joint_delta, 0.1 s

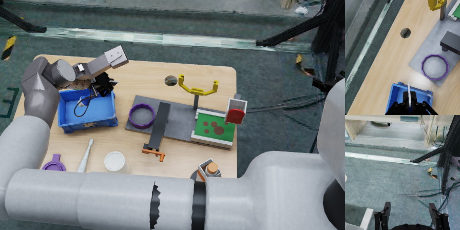R joints 7 10 -3 -86 3 35 8, 574 -225 144, 81 14 -57, 15 -99 -2, 70. L joints -19 81 38 -81 -27 2 -45, 458 461 213, 49 -35 -80, -83 -48 -30, 5. Camera -147 225 1115, 49 4 -87, 8 -100 0

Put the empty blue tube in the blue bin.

L499492506514525511523495
